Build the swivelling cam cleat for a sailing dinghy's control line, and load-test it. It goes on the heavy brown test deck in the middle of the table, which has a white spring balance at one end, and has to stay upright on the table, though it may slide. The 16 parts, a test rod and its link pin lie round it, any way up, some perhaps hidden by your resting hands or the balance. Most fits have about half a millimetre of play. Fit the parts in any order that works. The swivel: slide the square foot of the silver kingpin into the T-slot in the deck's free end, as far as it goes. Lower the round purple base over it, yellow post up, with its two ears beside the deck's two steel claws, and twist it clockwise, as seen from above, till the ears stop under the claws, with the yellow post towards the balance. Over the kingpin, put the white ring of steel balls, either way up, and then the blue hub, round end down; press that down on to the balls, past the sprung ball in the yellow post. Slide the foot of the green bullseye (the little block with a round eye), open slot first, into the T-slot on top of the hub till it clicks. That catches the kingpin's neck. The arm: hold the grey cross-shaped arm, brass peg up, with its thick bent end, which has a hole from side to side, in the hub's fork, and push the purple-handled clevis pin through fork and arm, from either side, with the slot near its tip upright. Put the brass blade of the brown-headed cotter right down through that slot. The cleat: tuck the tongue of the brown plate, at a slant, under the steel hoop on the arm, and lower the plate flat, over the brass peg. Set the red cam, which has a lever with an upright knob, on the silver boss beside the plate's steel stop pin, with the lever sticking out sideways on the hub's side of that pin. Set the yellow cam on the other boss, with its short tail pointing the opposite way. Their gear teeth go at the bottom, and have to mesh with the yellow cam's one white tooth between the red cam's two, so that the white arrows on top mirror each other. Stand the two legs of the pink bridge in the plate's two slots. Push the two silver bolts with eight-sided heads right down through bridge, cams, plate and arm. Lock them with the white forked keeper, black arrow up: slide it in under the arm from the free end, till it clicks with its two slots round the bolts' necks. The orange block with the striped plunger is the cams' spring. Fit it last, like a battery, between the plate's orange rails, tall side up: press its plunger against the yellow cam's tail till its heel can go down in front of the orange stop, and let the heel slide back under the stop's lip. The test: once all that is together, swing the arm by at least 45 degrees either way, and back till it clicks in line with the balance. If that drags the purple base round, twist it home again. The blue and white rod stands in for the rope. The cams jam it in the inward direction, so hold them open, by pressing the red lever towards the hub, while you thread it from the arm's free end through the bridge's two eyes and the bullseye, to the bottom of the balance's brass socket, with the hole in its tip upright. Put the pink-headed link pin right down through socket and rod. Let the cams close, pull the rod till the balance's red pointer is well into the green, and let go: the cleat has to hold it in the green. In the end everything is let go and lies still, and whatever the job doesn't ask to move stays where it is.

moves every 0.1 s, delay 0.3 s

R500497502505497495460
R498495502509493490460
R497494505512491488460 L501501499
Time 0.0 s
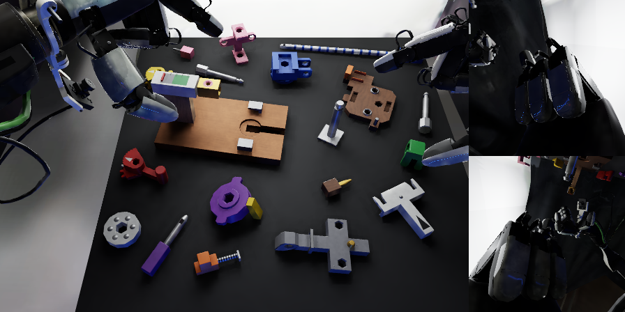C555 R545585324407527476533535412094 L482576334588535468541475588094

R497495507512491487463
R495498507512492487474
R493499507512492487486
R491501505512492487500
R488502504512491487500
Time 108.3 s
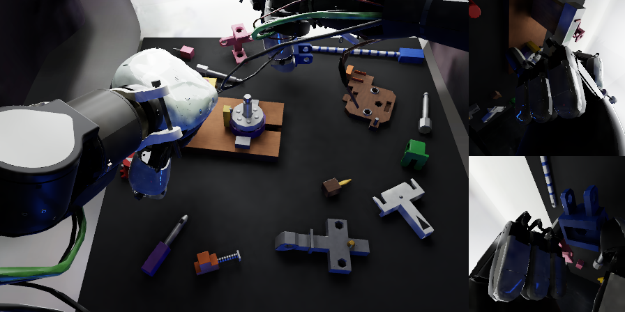C555 R514601368473596501497500400039 L475595316524596489541500591048

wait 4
L498496501502504506500
L496493502504507511500
L495492502505508512500
L493493502505509512500
L490494503505509513500
L487495503505509513500
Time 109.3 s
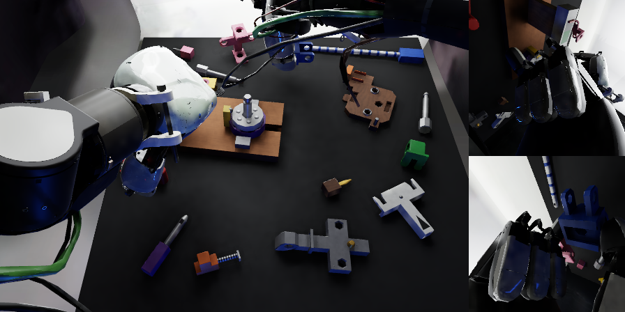C555 R515601368473596501497500400039 L472594317509599493548502588048

L487496503505509513500
L487496504505510513500
R495489491500501500490 L486496503505509514500
R490478483500502500490 L485496503505509514500
R485475475501503500490 L487498502504508512500
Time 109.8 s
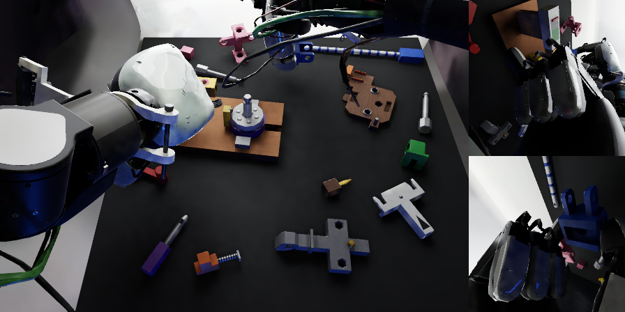C555 R515601368473596501497500400039 L467591319488599502560506580048

R483478471501503500490 L489499502503507510500
R484482468500503500490 L490499502503506509500
R490489479 L494499501502504505500
R489490479500502500490 L492499502502504506500
R487491474 L490498504503505509500
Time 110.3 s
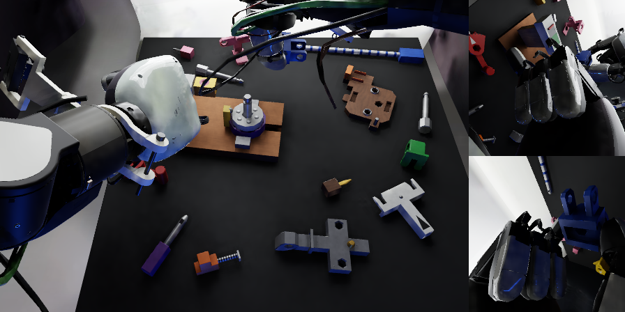C555 R509592359474596503492501400039 L461590321468594512568514572048

R483490469500503500490 L488499504503506509500
R482492470 L487499504504507511500
R484494474500502499490 L485498504504508513500
R488497482 L489499502503505509500
R490503486 L489500502503505509500
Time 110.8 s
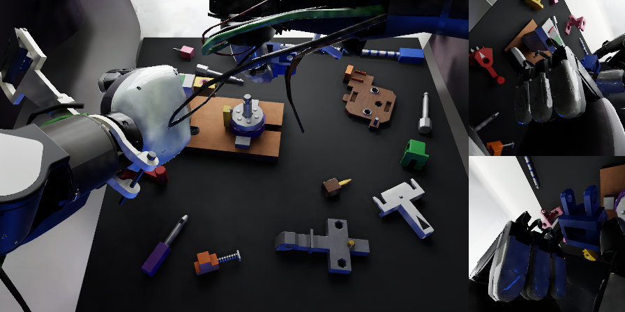C555 R504587348474596504487501401039 L457589322457588521573520565048

R492507488500501501490 L488499503504507511500
R494507490 L489500503503506509500
R497506493 L490500503503505508500
R498503497 L490500503503505508500
R498501498 L490500503503505509500
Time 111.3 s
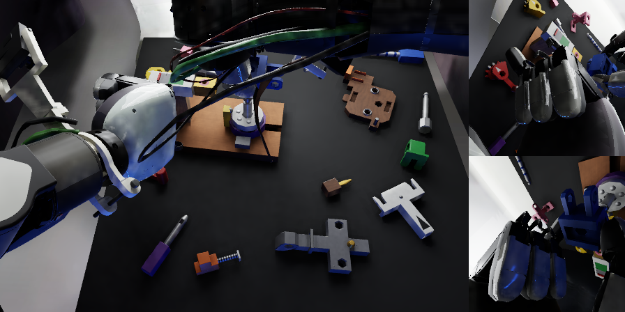C555 R500587341473596506484501401039 L452588323446578532576529558048

R498501498 L492500502502503507500
R499501498 L493502502503504507500
L493503503503506509500
L492503503503506510500
L495502501502503505500
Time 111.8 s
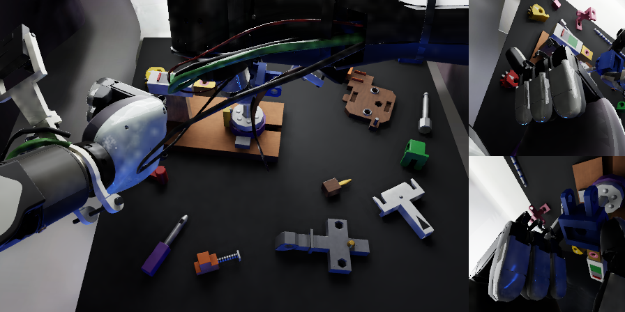C555 R499588340474596505484501401039 L449588324439568541577537553048

L499502500
hold
hold
hold
R499503500
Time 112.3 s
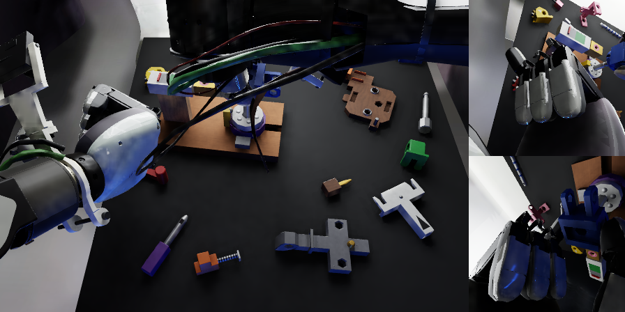C555 R499588340474596505484501401039 L446589325436561546576542550048

R499506500
R499506499
R500505500
R500504500
R500504501
R500504501
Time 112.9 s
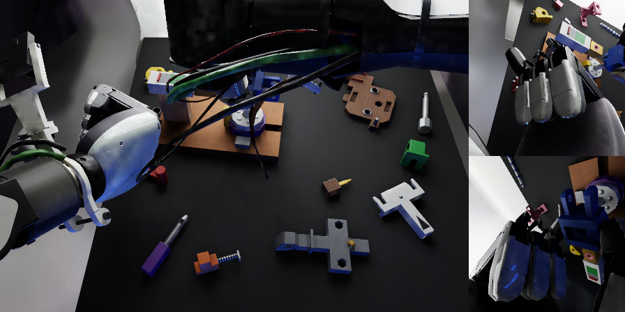C555 R499590339474596505484501401039 L446589325436561547576541550048

R499502501
hold
hold
hold
hold
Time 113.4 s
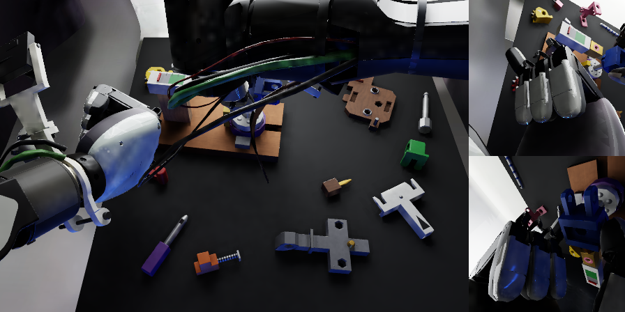C555 R499591339474596505484501401039 L446589325436561547576541550048

R500504500
R500508500
R500510500
R500511500
R500510500
R500510500
R500509500
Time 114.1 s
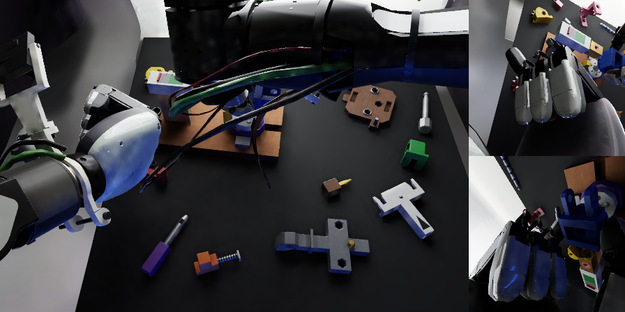C555 R499594339474596505484501401039 L446589325436561547576541550048

R500508500
R500505500
R502504499
R503505499
R503506499
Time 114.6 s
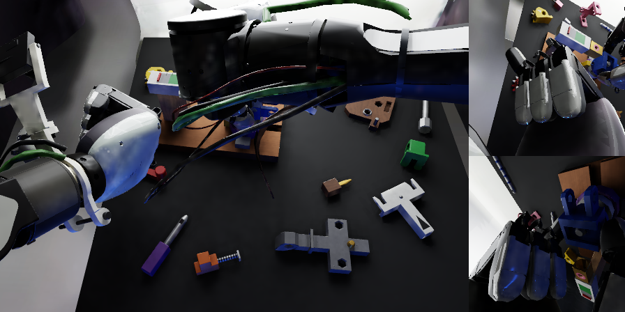C555 R499598339474596505484501401039 L446589325436561547576541550048

R503506498
R502505498
R502505498
R502505498
R502504497
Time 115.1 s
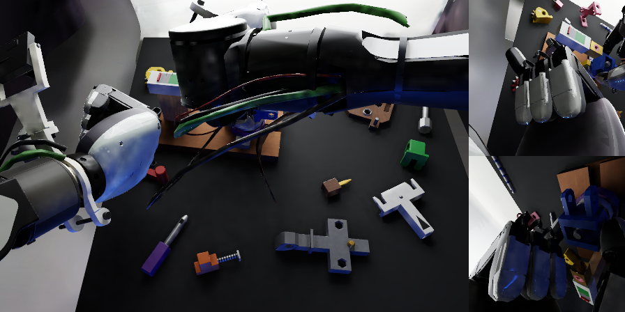C555 R499599340474596506484502401039 L446589325436561547576541550048

R502505497
R502504498
R502504498
R501504498
R501503498
R501503498
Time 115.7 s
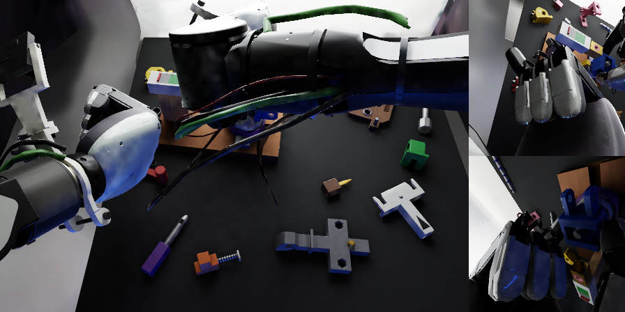C555 R499599339474596507484503401039 L446589325436561547576541550048

R501503498
R501503498
R501503498
R501503498
R501502499
R501502499
R501503498
R501502498
R501502499
R500500500
R500498501
R500498500500500500516
R500498500500500500516
R500498500500500500514
R500497502501500499508
R498494503501500500506
R497494502501500500505
R498494502501500500505
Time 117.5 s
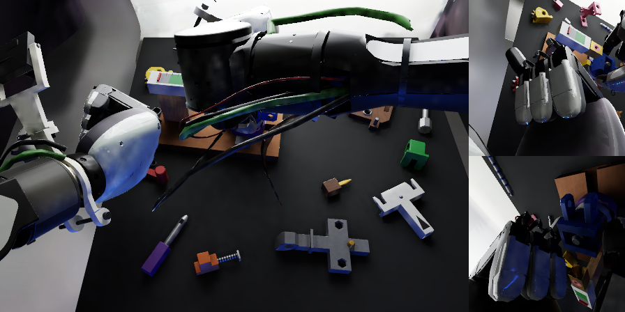C555 R500600339474596505484501401043 L446589325436561547576541550048

R498494503
R499491503
R501489502
R505477501
R508468500
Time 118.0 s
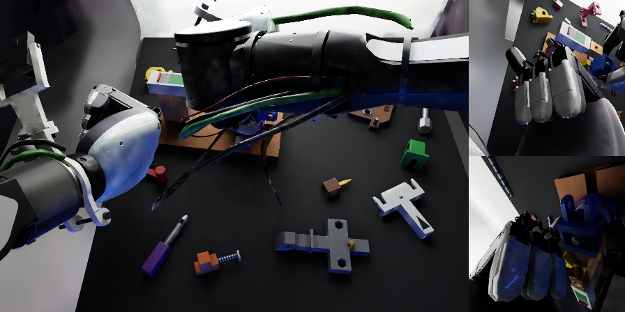C555 R500600339474597504484500401044 L446589325436561547576541550048

R506474501
R504487503
R503496503
R502498502
R501498502
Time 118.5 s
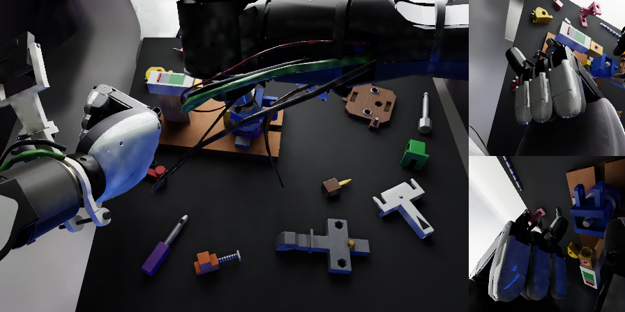C555 R501591338473596505485501401045 L446589325436561547576541550048

R501498502
R501498502
R501499501
hold
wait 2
R502493501500499500487
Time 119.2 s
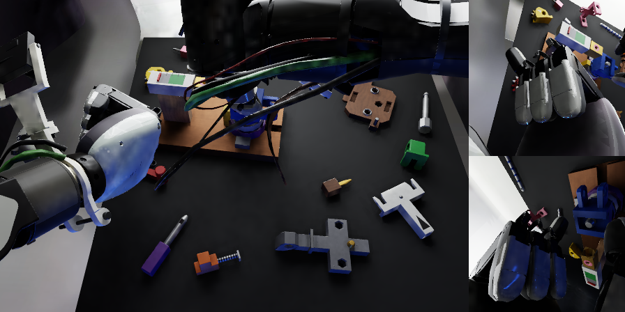C555 R502590339474596505485501401045 L446589325436561547576541550048

R503487501500498499487
R507484502500496499492
R510485503499495499500
R520496504498491497500
R527505505497488496500
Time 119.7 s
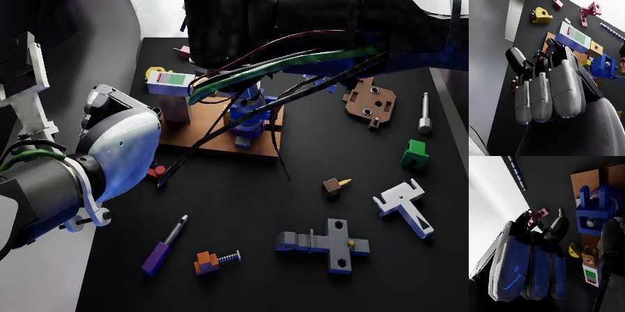C555 R503588339475597504487501401039 L446589325436561547576541550048

R533514505497485495500
R537519505497485495500
R538520503498484495500
R538519502498484495500
R537517500499484495500
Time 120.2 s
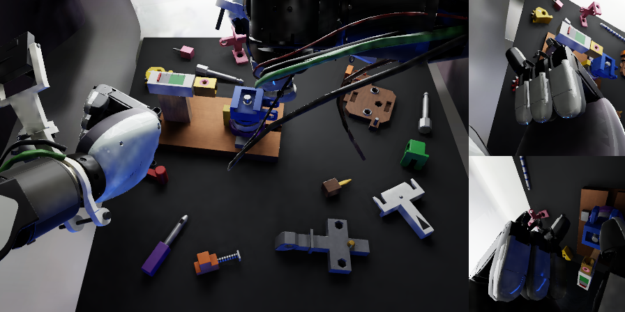C555 R513589340483599496511497401037 L446589325436561547576541550048

R537515500500484495500
R536512498500483495500
R536511496501483496500
R535508494501484496500
R535506493502484496500
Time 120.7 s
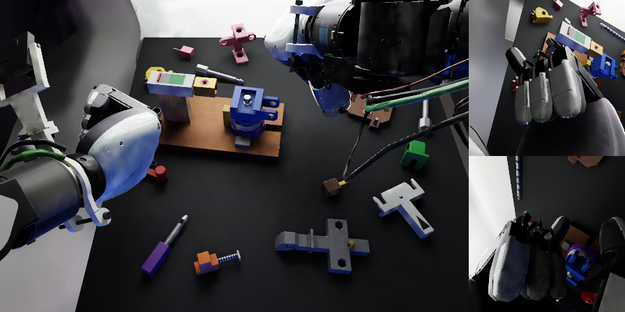C555 R526596340494599491537494407037 L446589325436561547576541550048

R533503492502484497500
R532501491503483497500
R530498489503484498500
R529496487504484498500
R527493485505484498500
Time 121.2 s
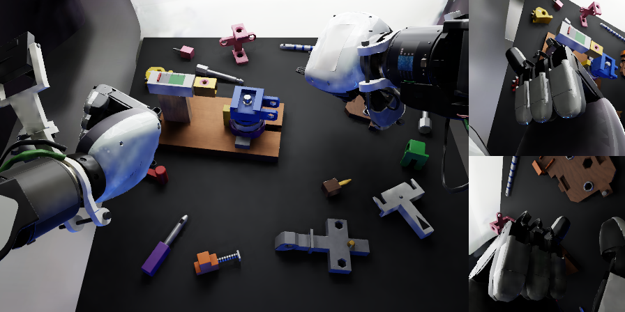C555 R540599337504600495566494425037 L446589325436561547576541550048

R526491485506483497500
R524488484506483498500
R522487482506484499500
R518492481505485501500
R515497482504486501500
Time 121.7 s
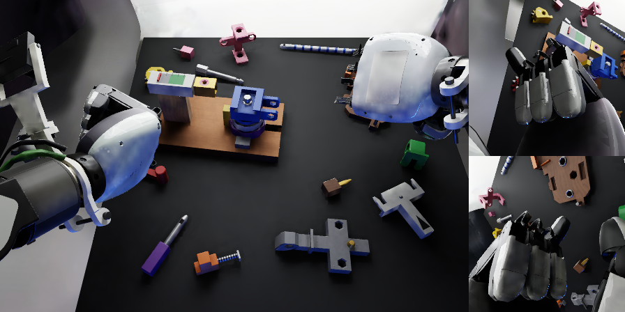C555 R550596330509599507586496448037 L446589325436561547576541550048

R511500488502493501500
R507505495
R502510498
R500512498499499501500
R499511499
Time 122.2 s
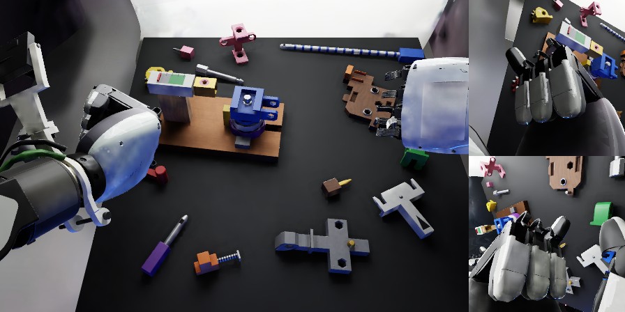C555 R555594325506599516594500465037 L446589325436561547576541550048

R498510499
R498510499
R498510499500500500500
R498508499
R498506499
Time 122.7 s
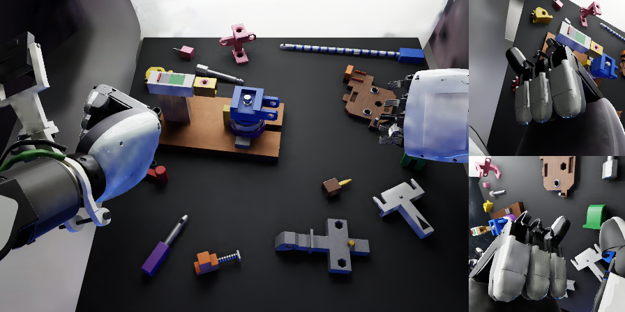C555 R556597325506599516594500465037 L446589325436561547576541550048

R498503499
R498501500
R498501500
R498501500
hold
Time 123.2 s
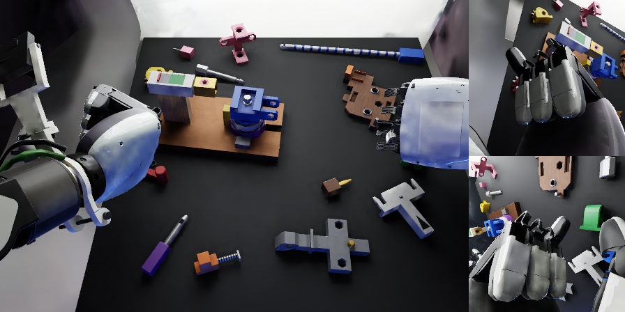C555 R556600324507598516594499465037 L446589325436561547576541550048

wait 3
R500509501
R501516502
R500520501
R499516500
R498513500
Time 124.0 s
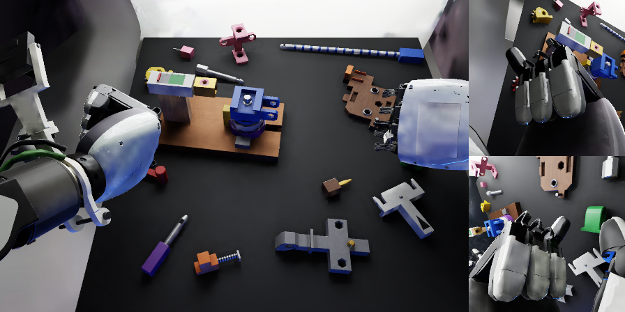C555 R556601325506598517594500465037 L446589325436561547576541550048

R499511500
R500510501
R499508500
R499508500
R499508500
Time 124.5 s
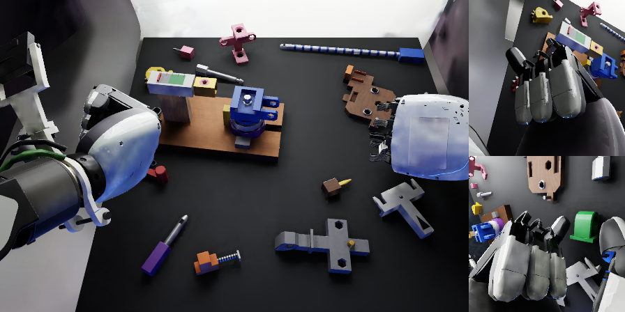C555 R557608326506598516594500465037 L446589325436561547576541550048

R500507500
R500504500500500500487
R500503500500500500487
R500501500500500500469
R500501500500500500476
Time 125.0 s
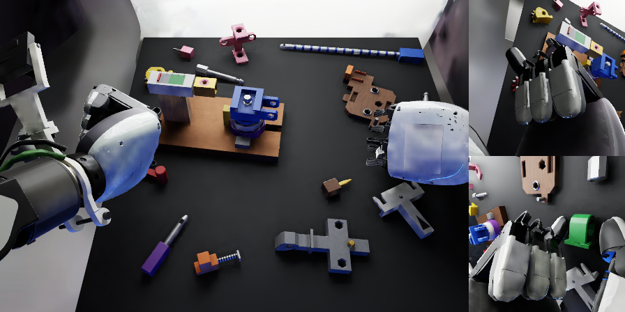C555 R557611326506598516594500465034 L446589325436561547576541550048

R500500499500500500488
R500500500500500500488
R500500499499500500489
hold
hold
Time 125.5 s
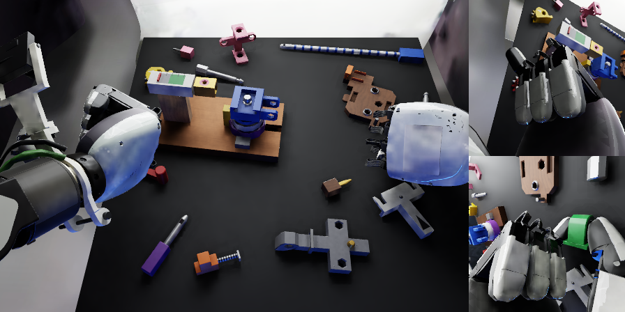C555 R557611326506598517594500465016 L446589325436561547576541550048

hold
hold
R501495501
R502489501
R502478501
R503469503
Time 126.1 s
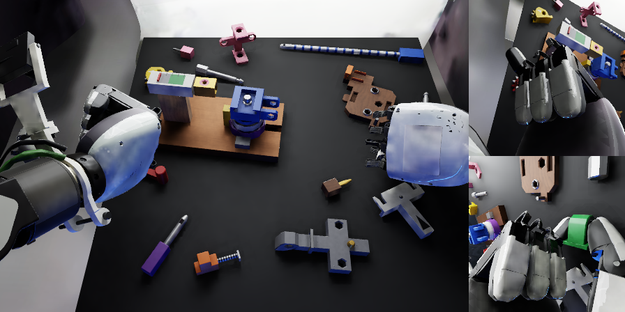C555 R556611326506599516594500465016 L446589325436561547576541550048

R504476504
R504487504503500500490
R504496501
hold
hold
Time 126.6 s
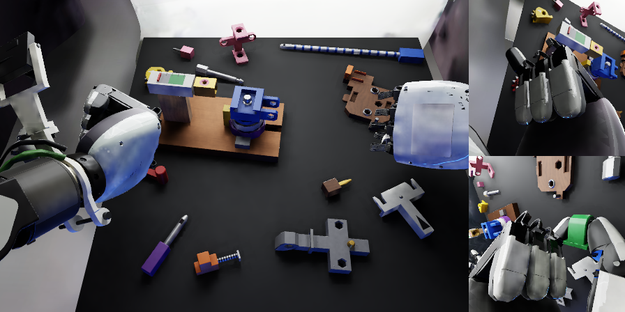C555 R556602327505599516594500466016 L446589325436561547576541550048

hold
hold
R498497501505495497490 L506493499498496495492
R495495502510491495490 L511486499496491489492
R489494503512489495490 L517483502496489484500
R486495502512488496490 L520485502496489483500
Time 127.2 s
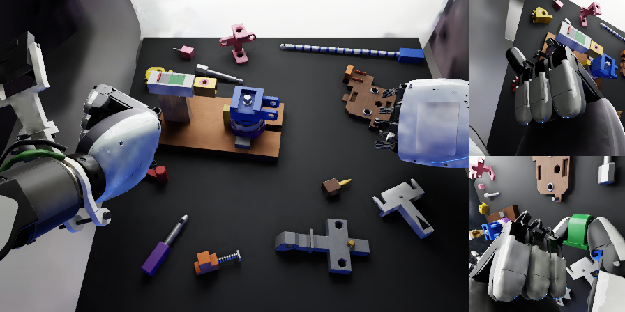C555 R557602327506598517594500466016 L446589325436562545576542551048

R484495504512488496490 L519489504496489483500
R484496504511488495490 L518490506496489483500
R483496505512488495490 L519492507497489484500
R482495506513488495490 L521493507496489484500
R483495506512488496490 L522494507496489485500
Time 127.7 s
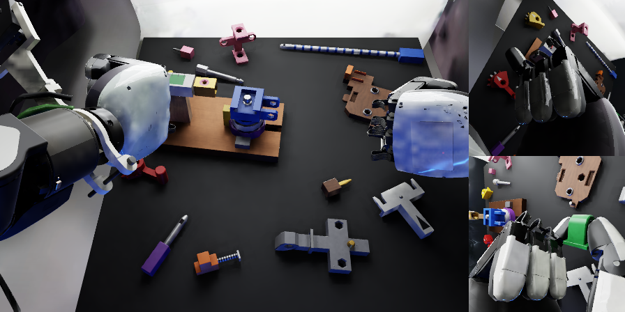C555 R553598329511591540599495484016 L452584326445579528573528562046

R483495507512488495490 L522495508496489485500
R483495507512487495490 L522496508496489485500
R483495508512488495490 L523496508496489485500
R482495508513488495490 L522496508497489485500
R482495508513488495490 L522496508497489485500
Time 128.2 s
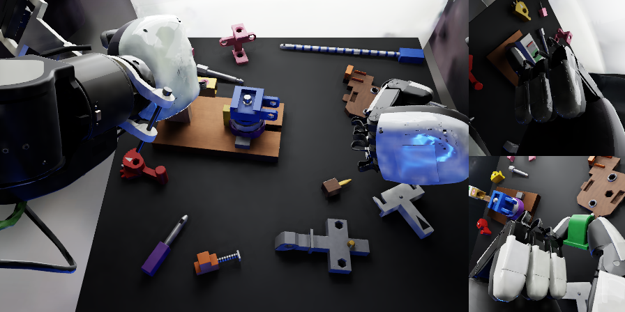C555 R546596332509579561599486503016 L461581328463592513566516574046

R482496508512487495490 L522497508496490485500
R482495508513487495490 L522497508496490485500
R482495509513488496490 L521497509496489485500
R482496508512488496490 L521498509496489486500
R482496508513488495490 L521498509496489486500
